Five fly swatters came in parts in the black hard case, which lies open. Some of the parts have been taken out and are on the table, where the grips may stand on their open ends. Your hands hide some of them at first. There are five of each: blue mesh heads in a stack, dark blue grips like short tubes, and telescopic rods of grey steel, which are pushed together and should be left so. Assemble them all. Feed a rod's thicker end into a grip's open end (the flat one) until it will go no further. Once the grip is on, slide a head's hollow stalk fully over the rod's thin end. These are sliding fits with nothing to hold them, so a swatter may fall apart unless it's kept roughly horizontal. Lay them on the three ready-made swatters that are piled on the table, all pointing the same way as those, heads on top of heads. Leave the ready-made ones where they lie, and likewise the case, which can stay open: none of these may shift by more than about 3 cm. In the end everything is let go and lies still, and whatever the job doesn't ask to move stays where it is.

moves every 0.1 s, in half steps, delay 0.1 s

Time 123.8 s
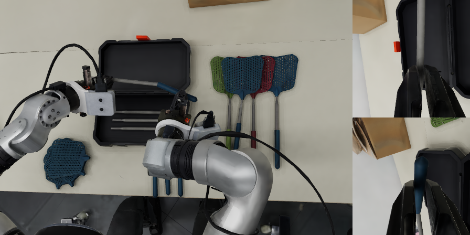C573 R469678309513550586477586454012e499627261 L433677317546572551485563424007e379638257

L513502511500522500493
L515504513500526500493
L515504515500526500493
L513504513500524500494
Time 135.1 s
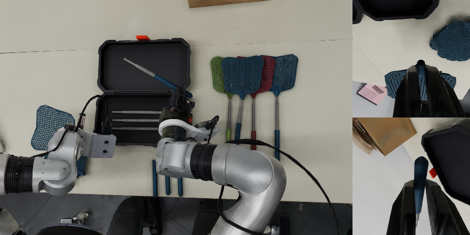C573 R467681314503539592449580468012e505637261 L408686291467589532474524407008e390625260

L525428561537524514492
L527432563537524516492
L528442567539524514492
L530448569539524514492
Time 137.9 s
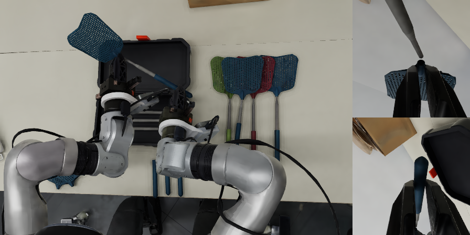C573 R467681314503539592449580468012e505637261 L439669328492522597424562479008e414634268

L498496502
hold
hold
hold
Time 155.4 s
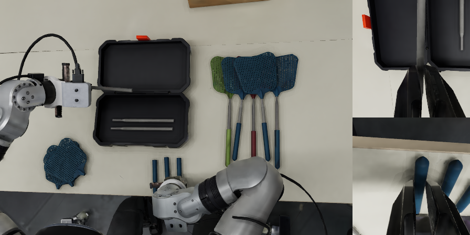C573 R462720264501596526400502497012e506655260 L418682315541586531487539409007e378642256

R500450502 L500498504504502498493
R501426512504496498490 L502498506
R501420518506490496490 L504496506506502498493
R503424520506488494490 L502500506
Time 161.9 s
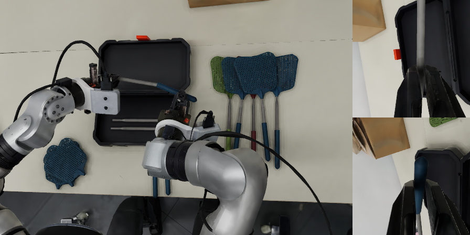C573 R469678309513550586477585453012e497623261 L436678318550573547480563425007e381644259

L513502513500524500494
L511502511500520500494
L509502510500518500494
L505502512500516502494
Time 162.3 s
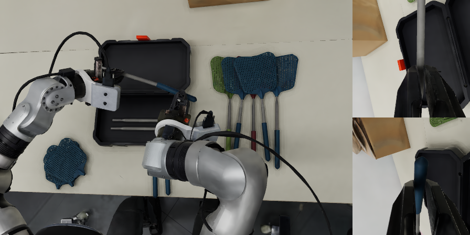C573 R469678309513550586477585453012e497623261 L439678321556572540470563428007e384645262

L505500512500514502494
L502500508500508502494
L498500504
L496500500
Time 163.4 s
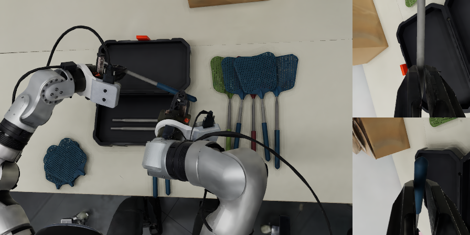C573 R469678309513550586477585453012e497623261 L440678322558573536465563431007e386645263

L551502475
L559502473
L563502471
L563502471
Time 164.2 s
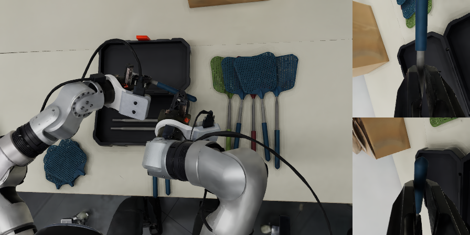C573 R469678309513550586477585453012e497623261 L455678315557573537465563431007e391645266

L518502491
L512502493
L510500495
L510500495
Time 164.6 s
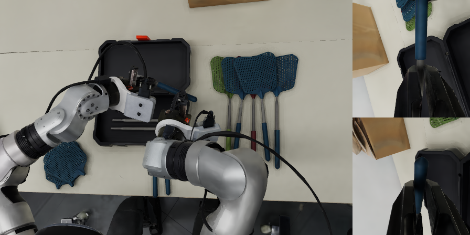C573 R469678309513550586477585453012e497623261 L457679314557573537465562430007e392644266

L510500495500502498514
L510500495500502498513
L508500496500504498510
hold
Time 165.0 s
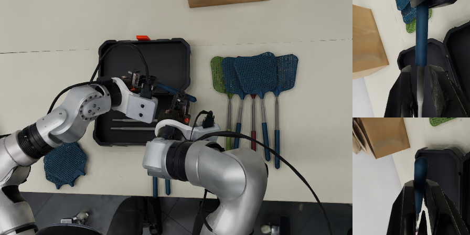C573 R469678309513550586477585453012e497623261 L458679314558573537465563430018e392645266

hold
hold
L488492499
L478484495
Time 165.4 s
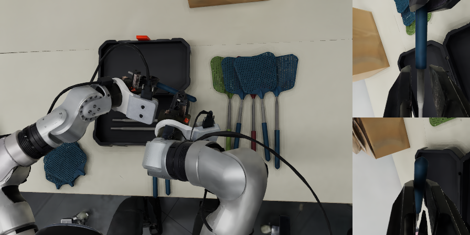C573 R469678309512550586477585453012e497623261 L458678313558573536464563431018e392644266

L459468490500500500505
L449456487500502498505
L449474475498502506500
L454498462495502514500
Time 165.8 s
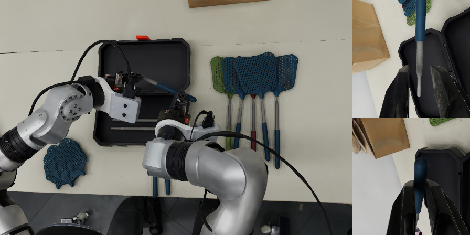C573 R469678309512550586477585453012e497623261 L450674313557573538465563430023e386642263

R500500504502502504490 L453518452493502522500
R498502506504502508490 L441526449489498529500
R498504506505502512490 L441528451491498528500
R497504510509502518490 L439530449491498528500e473498473
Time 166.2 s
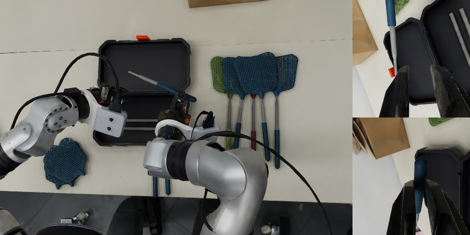C573 R469679310512550586475585454012e497624261 L441675305548581534458555428023e380639258

R495504512511502521490 L437532449492498530500e472502471
R491504513513502521490 L437530451491498528500
R491502513515502523490 L439528453493498528500
R489502513515502523490 L437536449492498530500
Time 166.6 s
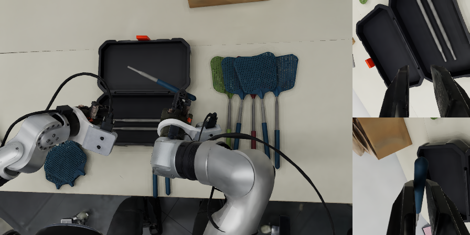C573 R468680311509547588465584459012e500627261 L430679296533589531450544426023e375638253

R491502515513502525490 L439542447490498531500
R491500513511500521490 L439544447490498531500
R493496510511502517490 L441546447490498531500
R492496508511500513490 L441548447490498531500
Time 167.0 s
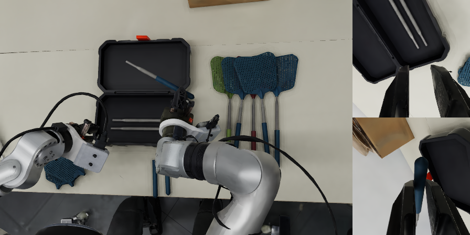C573 R467681313504542591454581464012e502631261 L420685287517595527444532424023e372637248

R494496506507500510490 L443550445490498531500
R496496504504500506490 L443552445490498531500
R498496502 L445552445490496531500
L447552447489496529500
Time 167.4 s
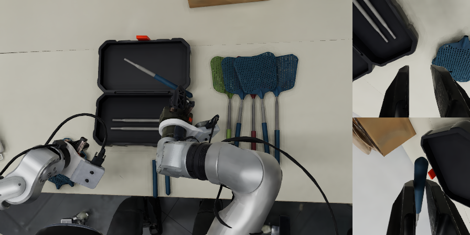C573 R467681314503540592450580467012e503632261 L411692279500597523440519422023e370637245

L451546452491496524500
L458540458493498522500
L464534464493498518500
L472528469493498514500
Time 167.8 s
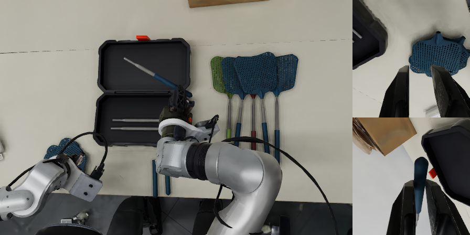C573 R467681314503539592450580468012e503633262 L404699272487597520440508421023e369639244

L481528477495498510500
L487528483494500508500
L491528486494500508500
L491526488494500506500
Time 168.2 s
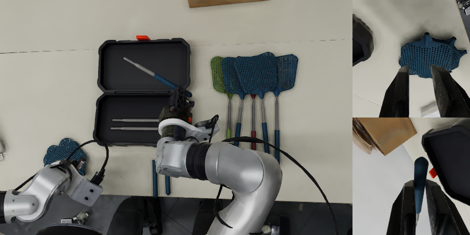C573 R466681314503539592449580468012e503633262 L401703270482597519440504420023e370640245

L489524489494498506500
L487524487494498506500
L491522488496498506500
L491518488496498504500
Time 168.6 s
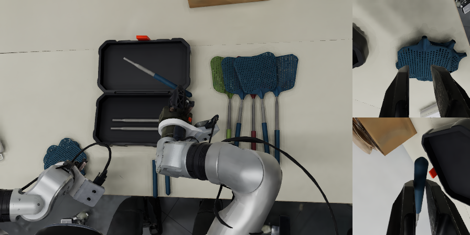C573 R466681314503539592449580468012e503633262 L401705269479596518440501420023e371642247

L493512490
L491510488
L493508490
L495508490
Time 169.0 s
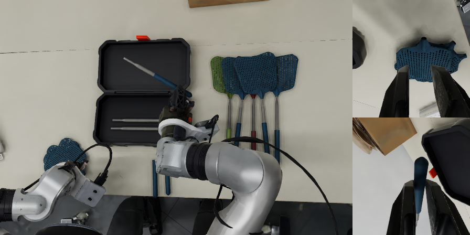C573 R466681314503539592449580468012e503633262 L401706269478596518440501420023e371643248

L495508490
L496506492
L498504494
L498502496
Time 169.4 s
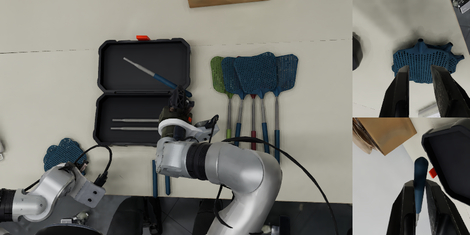C573 R466681314503539592449580468012e503633262 L400707268478596516440500420023e371643248

hold
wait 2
L498516500
L494532500
L494540504500498500495
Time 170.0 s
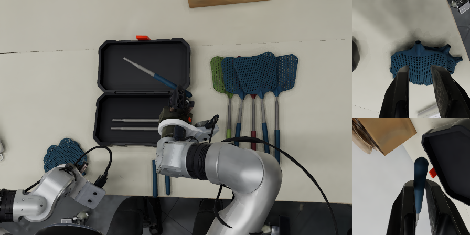C573 R466681314503539592449580468012e503633262 L400709268478596515440499420023e371644248

L492538506500498502495
L494530508
L496524506
L498518504
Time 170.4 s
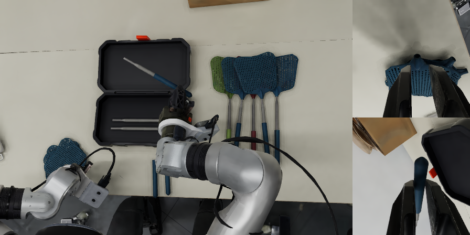C573 R466681314503539592449580468012e503633262 L399715268477596514440497420019e372647250

L498516504
L498510504
L500504504
L500500504502498500481
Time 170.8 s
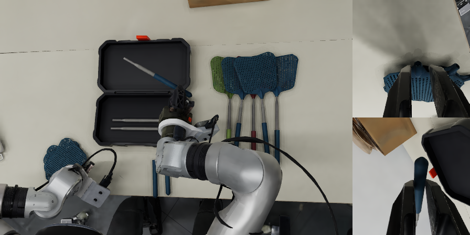C573 R466681314503539592449580468012e503633262 L399718268477596514441498420019e372649251

L500500502502498500481
L500500502502500500492
L500500502500500498492
L500500500500500498492
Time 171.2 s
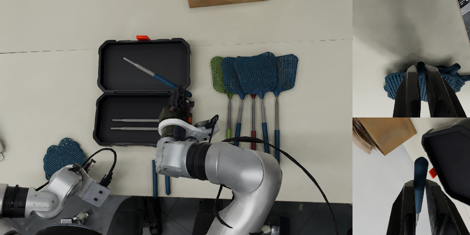C573 R466681314503539592449580468012e503633262 L399718268477596515441498419008e372649251

L500476504
L500454506
L509422526508502500492
L520410539516506499492
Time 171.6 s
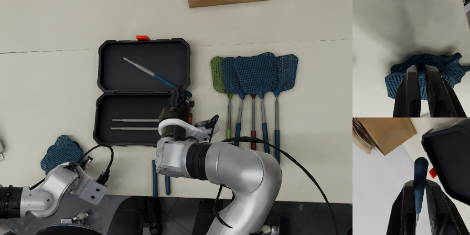C573 R466681314503539592449580468012e503633262 L398713270477596517442500419008e372646249

L529406559528508501492
L532412568536510502492
L536414580542510502492
L536412584546510500492
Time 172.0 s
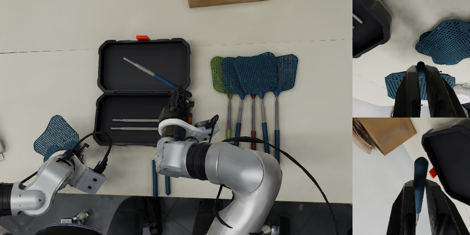C573 R466681314503539592449580468012e503633262 L403697280477592533437512423008e373639250

L535414586546508500492
L533414588548506499492
L535420590548508501492
L537424590548508501492
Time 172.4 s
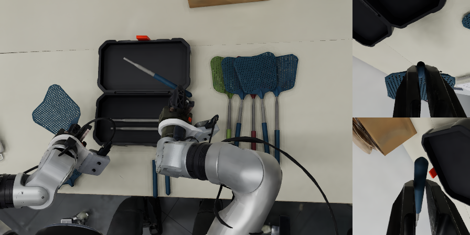C573 R466681314503539592449580468012e503633262 L410684294480580557432530433008e377636254

L535434586546506500492
L534442582544506500492
L523454565536504498492
L527456565536504500492
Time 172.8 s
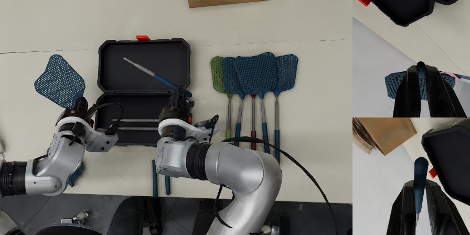C573 R466681314503539592449580468012e503633262 L416676307483565575428544446008e382636259

L530454571540506500492
L527462561534504500492
L523460563536504498492
L530458569538506498492
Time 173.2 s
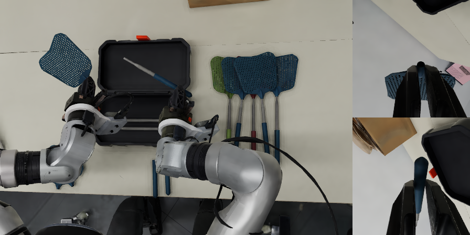C573 R466681314503539592449580468012e503633262 L422671317486550586426552457008e387637263

L525462561534504498492
L527460561534504498492
L529460559536504498492
L529462555534504500492
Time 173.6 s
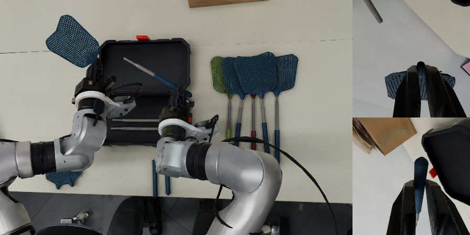C573 R466681314503539592449580468012e503633262 L428668327490535593425559470008e392641266

L526472531524500499492
L524486509516498499492
L524494497510498497492
L518494497508498498492
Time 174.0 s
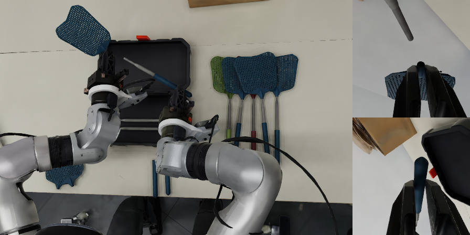C573 R466681314503539592449580468012e503633262 L434668331492525597424561478008e398644268

L510490499506498498492
L508490500506498498492
L508490500506498498492
L512492497506498500492
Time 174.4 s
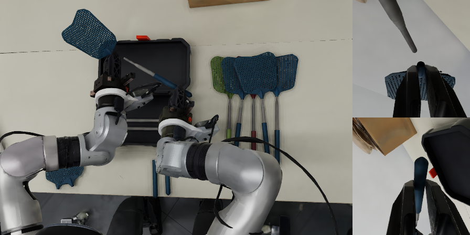C573 R466681314503539592449580468012e503633262 L436669330492524597424562478008e401645269

L510492497
L508492500506498500492
L504486502506498498492
L502484504506498498492
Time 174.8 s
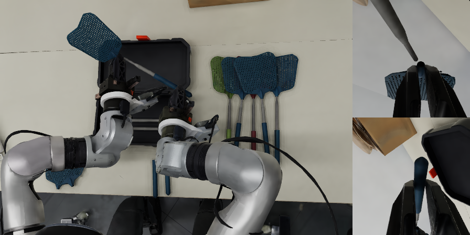C573 R466681314503539592449580468012e503633262 L438671329492524597424561478008e403646270

L498484504
L500484506
L498484506
L498484506
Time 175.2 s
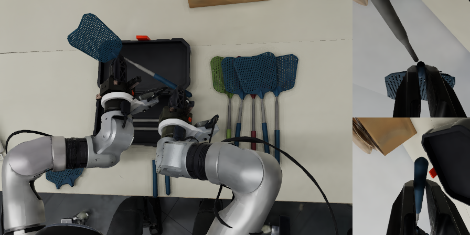C573 R466681314503539592449580468012e503633262 L438671329491524597424561478008e404646270

L500486504
L502488502
L500490502
L500494502
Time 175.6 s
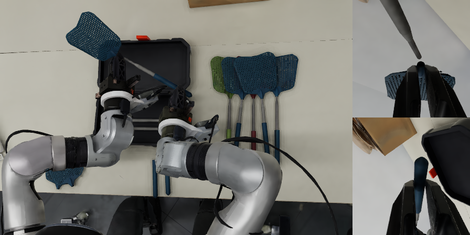C573 R466681314503539592449580468012e503633262 L438669329491522597425562479008e404646270

hold
hold
hold
hold
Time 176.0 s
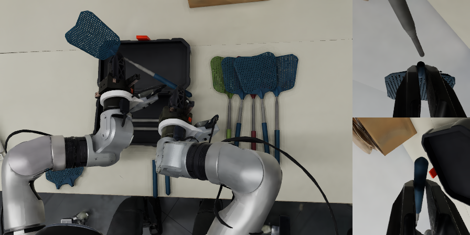C573 R466681314503539592449580468012e503633262 L438669329491522597425563479008e404646270

hold
L502506502
L502510506
L502512504
L504514500
L506512496
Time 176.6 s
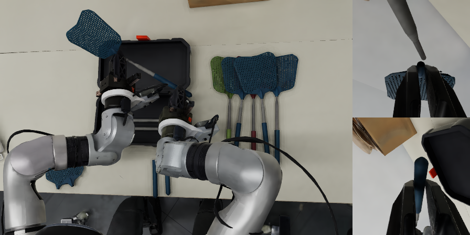C573 R466681314503539592449580468012e503633262 L439669330491521597425563480008e404646270

L508512494
L504512494
L504510496
L500510498
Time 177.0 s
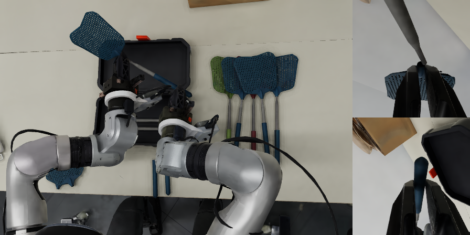C573 R466681314503539592449580468012e503633262 L440670329491522597425563479008e406647270

L500512498
L500512498
L500512498
L502512498e494516498
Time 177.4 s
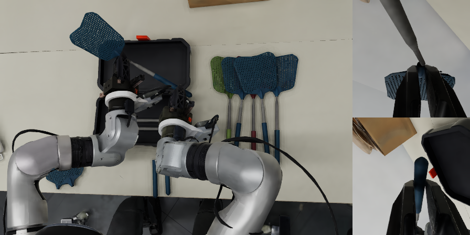C573 R466681314503539592449580468012e503633262 L440671329491521597425563479008e406647270

L502512496e494518498
L504508496498502496492
L504504498496500492492
L502506496489498483492
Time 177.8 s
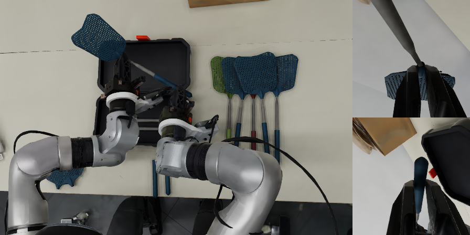C573 R466681314503539592449580468012e503633262 L440671329491522597426563479008e405649270

L504508496485498475492
L506510494482498471492
L506508496482496469492
L508508494482496469492
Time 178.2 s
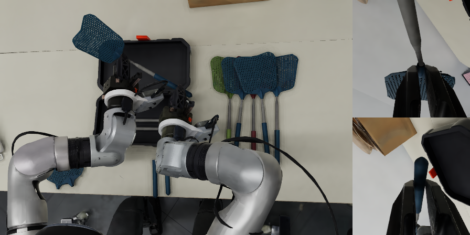C573 R466681314503539592449580468012e503633262 L440671329493529595435571473008e404650270

L508506494482496467492
L506506496489498479492
L502504498493500488492
L502504498
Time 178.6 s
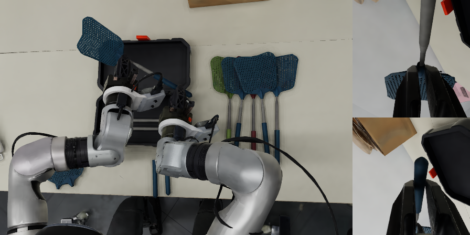C573 R466681314503539592449580468012e503633262 L441672328496538592448578466008e403651269

L502504498
L504506496
L504506496
L502504498
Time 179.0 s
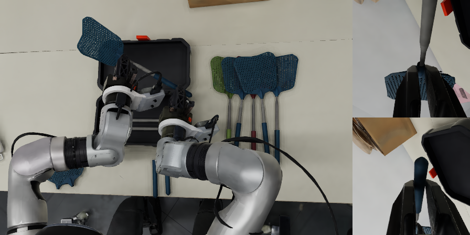C573 R466681314503539592449580468012e503633262 L441672328496538592448578465008e403651269

hold
hold
hold
L506502496
L510504493
